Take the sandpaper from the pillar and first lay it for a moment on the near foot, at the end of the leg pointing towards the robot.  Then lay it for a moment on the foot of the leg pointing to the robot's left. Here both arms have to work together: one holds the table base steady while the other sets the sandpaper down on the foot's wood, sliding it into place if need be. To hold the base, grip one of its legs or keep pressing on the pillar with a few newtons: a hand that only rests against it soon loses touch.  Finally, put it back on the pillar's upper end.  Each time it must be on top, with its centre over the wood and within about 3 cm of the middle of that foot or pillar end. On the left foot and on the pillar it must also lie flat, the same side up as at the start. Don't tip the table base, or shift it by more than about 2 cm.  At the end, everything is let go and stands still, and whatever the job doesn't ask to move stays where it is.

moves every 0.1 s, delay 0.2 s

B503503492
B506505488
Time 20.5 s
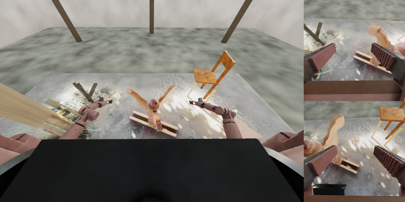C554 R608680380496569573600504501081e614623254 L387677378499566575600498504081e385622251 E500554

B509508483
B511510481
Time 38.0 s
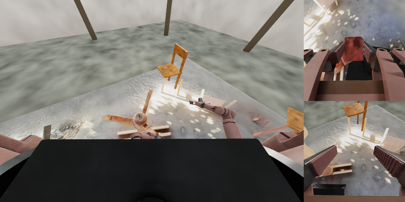C554 R612680381497569573600504500081e617623254 L526706290556582510517500402043e422620254 E500554

hold
R497500498 L497493501
R495500495499499499500 L493486503
R488500488497497499500 L481483508
R482501483495496499500 L470482512
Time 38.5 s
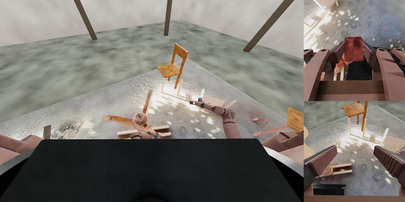C554 R611680380497569573600503501081e616623254 L525703291557582510517500402043e420621254 E500554

R474501476494495498500 L456484518500492500500
R469500470493494497500 L446485522500484500500
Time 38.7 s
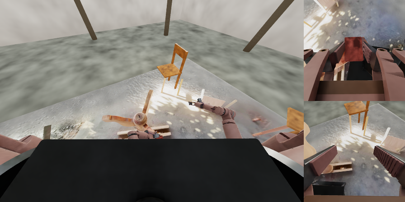C554 R608680377496571570600503503081e615623253 L520699293557582510517500402043e415622254 E500554

R464501466492493496500 L441489521500481500500e474502459
R461501464491492496500 L441491521500480500500e479498458
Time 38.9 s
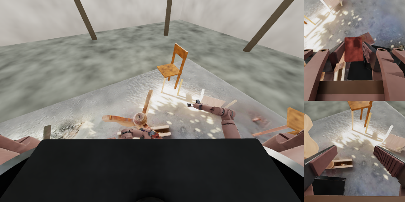C554 R601681371494575566600501508081e613623251 L510695298556582515525500403043e408623250 E500554

R461501463491492497500 L441494520499480500500
R461501464491492497500 L441495521499481500500
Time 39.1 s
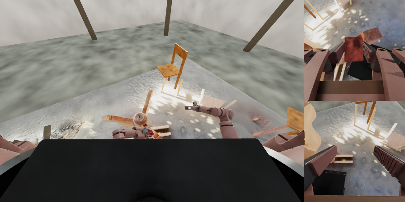C554 R593681363493579560599498513081e609623248 L497693303553581524540501408043e402624242 E500554

R461502464491492497500 L441496522499481501500
R460502464491492497500 L441496522500480501500
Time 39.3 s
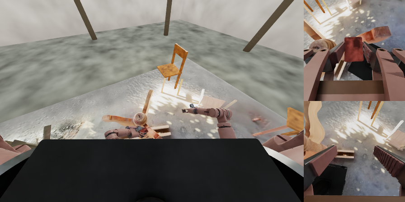C554 R585682354492584554598497520081e605623247 L485691308549581531553500415043e398623235 E500554

R460503463491492496500 L441497522500480500500
R460503464491492497500 L440499522500481500500
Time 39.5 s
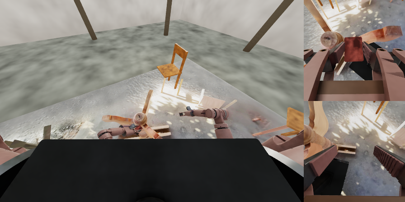C554 R577683346491588547596496526081e601623245 L472690313544582538566500424043e395622230 E500554

R460503464491492497500 L440499523500481500500
R460504464491492497500 L441499522499480500500
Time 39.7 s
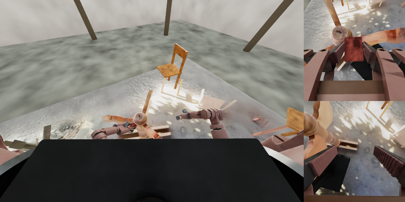C554 R568684337492591540595495532081e596622244 L459689318537582544576500435043e393620226 E500554

R460505464491492497500 L441500523500480500500
R460506463491492497500 L441500523500480500500
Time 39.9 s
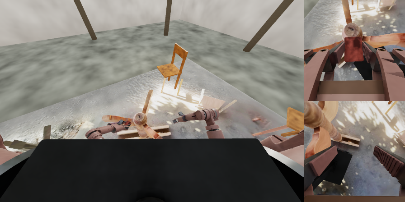C554 R560685329492594533592494539081e591620244 L445689323530582549585500448043e392619223 E500554

R460508463491492497500 L441501523500480501500
R461509464491492497500 L441502524500481501500
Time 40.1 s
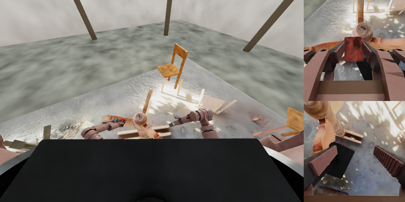C554 R551686321493596525589495545081e586619243 L432689328522582553592500461043e392619222 E500554

R461512464491492496500 L441503523500481500500
R462514464491492496500 L441503524501480500500
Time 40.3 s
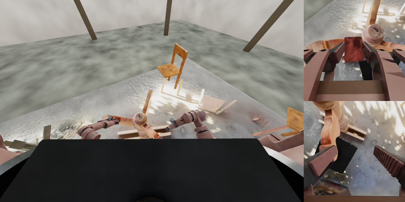C554 R543688312494598518586496550081e581617243 L419689333514582556597500476043e392619223 E500554

R466516468491493497500e489496515 L446505522500482500500
R470518473492493498500e493497520 L452506520500484500500
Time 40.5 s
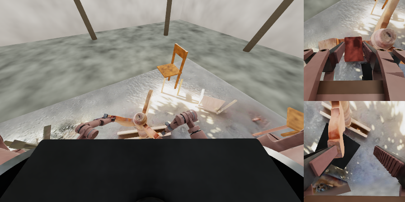C554 R535691304497599510583497556081e576615244 L406690338505582557600500491043e392619226 E500554

R480520482496495498500 L461507517501490500500
R486521487498498499500 L468509514500497500500
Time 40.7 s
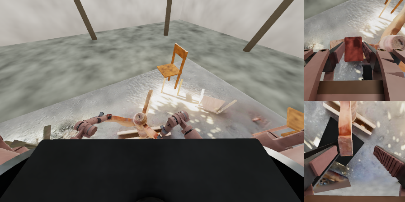C554 R528695297498600503580499560081e573614247 L394691342497582557600500505043e392620229 E500554

R492518492 L478510509
R497514496e507503512 L487510506
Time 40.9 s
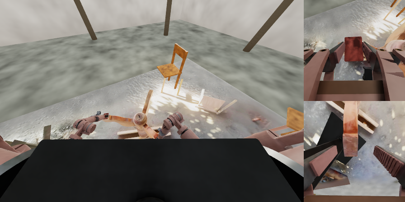C554 R524700293500600501578500562081e572613249 L387693345494582557599500510043e390621232 E500554

R500507499e507504511 L494506502
R502502502 L498501500
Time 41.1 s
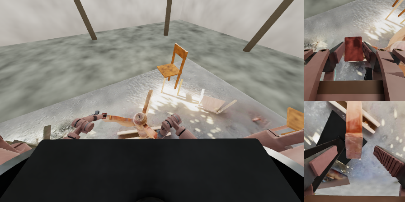C554 R522703291499600500578500563081e572613250 L382696347494582557599500510043e387621235 E500554

hold
hold
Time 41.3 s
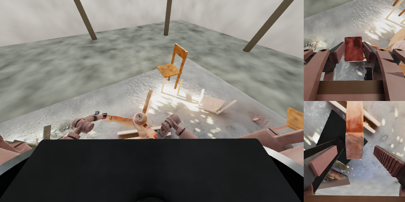C554 R522705292500600500578500563081e573614252 L381697347494582557599500511043e386621235 E500554

hold
R500507499500500500495 L500503500
R500513498500500499495 L501507500
R500518498499500499491 L500510500
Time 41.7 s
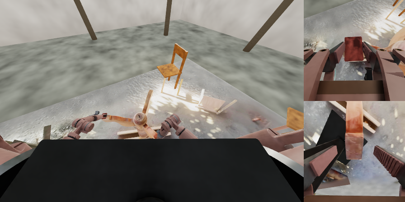C554 R522705292500600500578500563080e573614252 L382697347494582557599500511043e386621235 E500554

R499521499499500500493e504501512 L500511500
R500515499e506502512 L500508500
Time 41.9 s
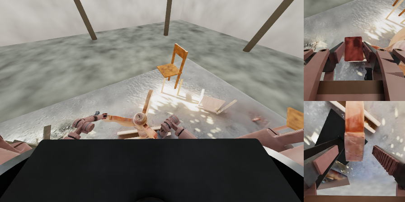C554 R522709291501600500578499563076e573614253 L381699348494582557599500510043e386621235 E500554

R502509501 L500505500
R501504501500499500495 L500502500
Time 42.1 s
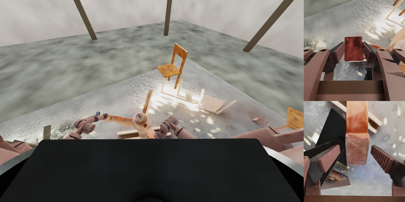C554 R521712291500600499578501562071e573614255 L381701348494582557599500510043e387621236 E500554

R500501500500500500495
R500501500500500500490
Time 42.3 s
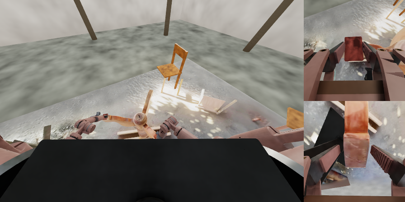C554 R522714291500600499578500563070e573614256 L381702348494582557599500510043e387621236 E500554

R500500500500500500490
R500500500500500500490
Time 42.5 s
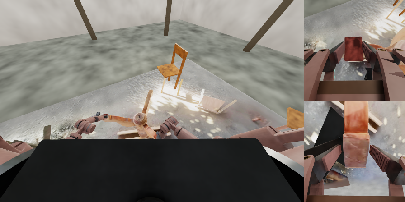C554 R522714291500600499578500563065e574614256 L382702348494582557599500510043e387621236 E500554

R500500500500500500490
R500500500500500500490
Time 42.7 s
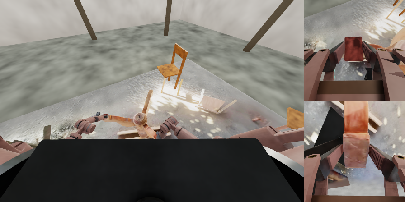C554 R522714291500600499578500563057e574614256 L381702348494582557599500510043e387621236 E500554

R500500500500500500490
R500500500500500500490
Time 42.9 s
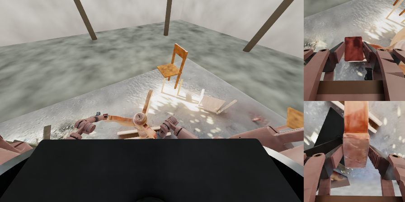C554 R522714291500600500578500563051e574614256 L381702348494582557599500510043e387621236 E500554

R500500500500500500495
R500500500500500500495
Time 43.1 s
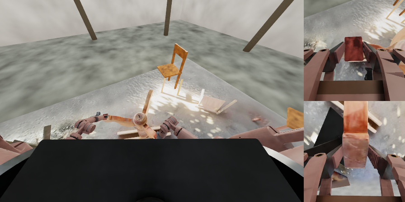C554 R522714291500600500578500563050e574614256 L381702348494582557599500510043e387621236 E500554

R500500500500500500495
R500500500500500500505
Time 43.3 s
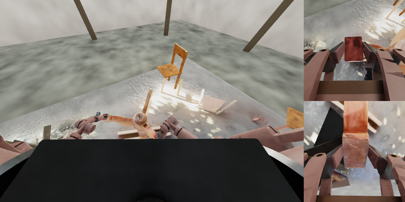C554 R522714291500600500578500563050e574614256 L381702348494582557599500510043e387621236 E500554

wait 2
L500501500
L500502500501500501500
L500503499
L500503499
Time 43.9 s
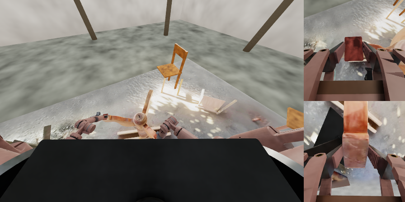C554 R522714291500600500578500563050e574614256 L381702348494582557599500510043e387621236 E500554

hold
L500501500
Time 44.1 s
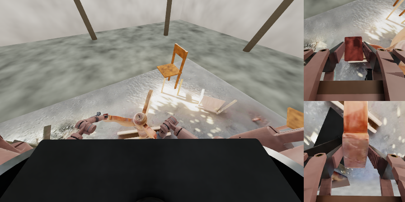C554 R522714291500600500578500563050e574614256 L382702348493581558599501510043e388621235 E500554

L500502500
L500503500
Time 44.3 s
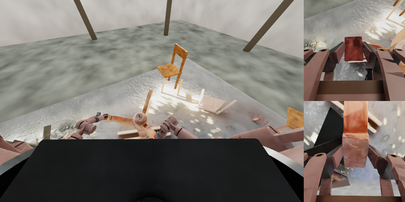C554 R522714291500600500578500563050e574614256 L382703348493581558599501510043e388621235 E500554

hold
L500501500
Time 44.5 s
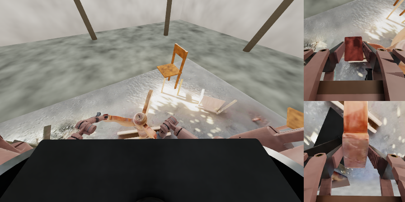C554 R522714291500600500578500563050e574614256 L381703348493581558599501510043e388621235 E500554

L500502500
L500502500
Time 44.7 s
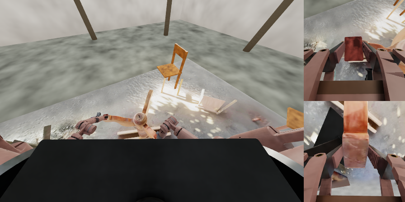C554 R522714291500600500578500563050e574614256 L381704348493582558599501510043e388621235 E500554

hold
L500502500
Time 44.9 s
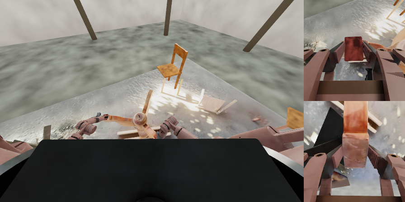C554 R522714291500600500578500563050e574614256 L381704348493582558599501510043e388621236 E500554

L500502500
hold
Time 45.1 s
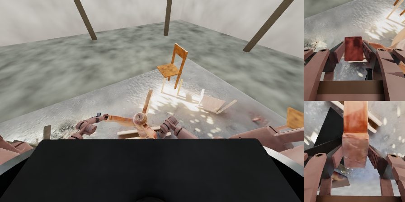C554 R522714291500600500578500563050e574614256 L381704348493581558599501510043e388621236 E500554

hold
L500499500
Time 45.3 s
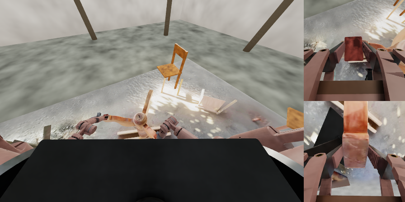C554 R522714291500600500578500563050e574614256 L381704348493581558599501510043e388621236 E500554

L500498499
hold
